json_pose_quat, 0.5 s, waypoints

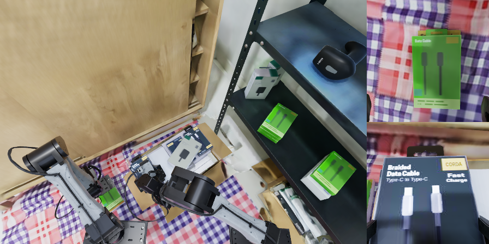R 257 200 247, 62 49 -62, 62 -78 0, 85. L 180 428 186, 18 25 -95, 64 -76 -8, 98. Camera -8 31 1226, 49 1 -87, 4 -100 2
{"right": {"position": [0.257, 0.200, 0.247], "rotation": [0.141, -0.850, -0.297, -0.412], "gripper": 0.085}, "left": {"position": [0.180, 0.428, 0.186], "rotation": [0.090, -0.930, -0.331, -0.131], "gripper": 0.098}}

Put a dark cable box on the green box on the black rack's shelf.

{"right": {"position": [0.258, 0.200, 0.274], "rotation": [0.148, -0.853, -0.284, -0.412], "gripper": 0.061}}
